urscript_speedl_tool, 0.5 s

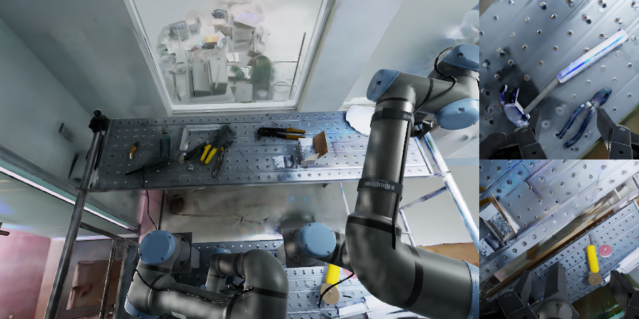R 513 679 447, 0 100 0, 84 0 -54, 81. L 13 1322 -53, 8 99 10, 75 1 -67, 62. Camera 1531, 0 89 46, 100 0 0

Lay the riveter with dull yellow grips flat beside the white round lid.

speedl(in_tool([0.000, 0.000, 0.000, 0.00, 0.00, 0.00]), a=5) # right
rq_move(17) # right
speedl(in_tool([0.173, -0.061, -0.150, 0.09, 0.01, -0.64]), a=5) # left
rq_move(80) # left
